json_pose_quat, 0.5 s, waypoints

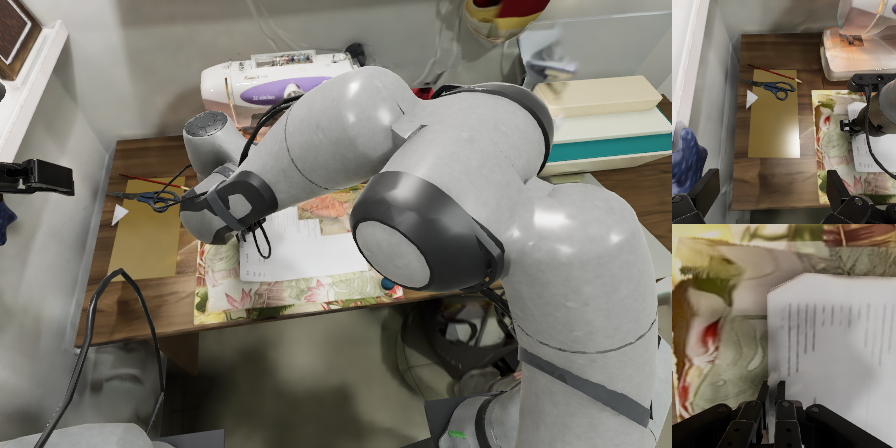R 473 142 40, 1 1 -100, 0 -100 -1, 9. L 352 354 392, 48 -2 -88, -2 -100 1, 88. Camera -18 6 817, 54 -9 -84, -13 -99 3
{"right": {"position": [0.473, 0.142, 0.040], "rotation": [0.004, -1.000, -0.002, -0.007], "gripper": 0.009}, "left": {"position": [0.352, 0.354, 0.392], "rotation": [0.008, 0.969, -0.007, 0.247], "gripper": 0.088}}

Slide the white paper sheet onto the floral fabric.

{"right": {"position": [0.474, 0.150, 0.024], "rotation": [-0.003, -1.000, -0.003, 0.001], "gripper": 0.000}}
